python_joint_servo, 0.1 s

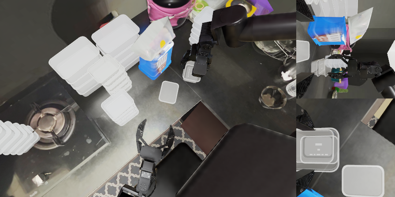R joints -67 -76 94 -100 16 -7 61, 362 -388 77, 0 0 -100, 82 58 0, 77. L joints -1 35 -63 -94 12 -30 7, 278 -91 134, 57 -82 0, -82 -57 0, 97. Camera 181 51 891, 24 -21 -95, -66 -75 0
right.servo_j([-1.175, -1.319, 1.647, -1.751, 0.286, -0.118, 1.061])
right.gripper.move(0.077)
left.servo_j([-0.009, 0.608, -1.101, -1.634, 0.205, -0.525, 0.119])
left.gripper.move(0.097)

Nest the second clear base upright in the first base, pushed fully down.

right.servo_j([-1.177, -1.324, 1.646, -1.719, 0.288, -0.148, 1.049])
right.gripper.move(0.067)
left.gripper.move(0.098)
